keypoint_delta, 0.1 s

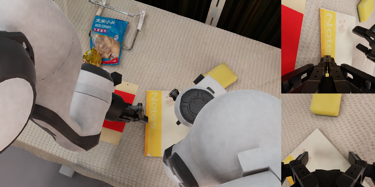R 145 803 318, 12 93 35, 71 17 -69, 85. L 5 800 288, 69 73 -2, 72 -69 -3, 1. Camera 837, 0 91 42, 100 0 0

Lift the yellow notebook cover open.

R503508502503499503499501500 L501512504501497499508492498
